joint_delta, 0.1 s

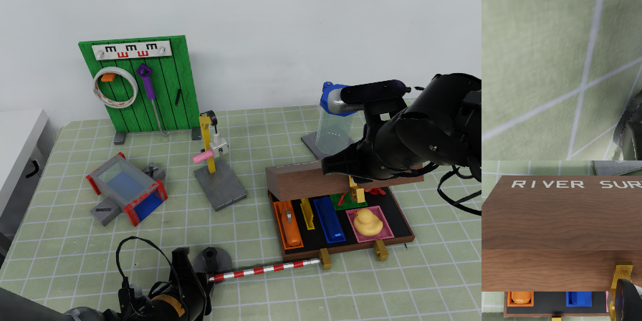R joints 36 91 -68 -21 48 38, 349 -129 183, 48 6 -88, 13 -99 0, 16. L joints -49 99 -17 -38 -34 -103, 250 118 25, 65 -26 -72, 76 11 64, 10. Camera 18 34 588, 66 3 -75, -1 -100 -5

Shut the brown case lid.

R521472582476459545484 L500500500500500500490
